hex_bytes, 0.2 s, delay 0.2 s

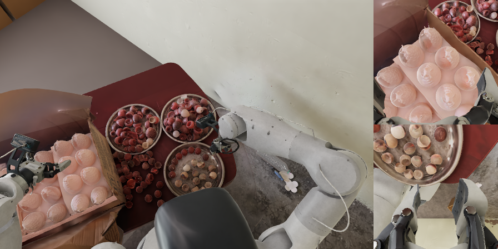R 112 999 354, -17 98 -2, 82 16 55, 45. L -448 827 278, 24 58 78, 95 2 -30, 126. Camera 1169, -1 91 42, 100 1 0

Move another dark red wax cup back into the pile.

7F081D7FA8067FA7DFA67800800800800800800000
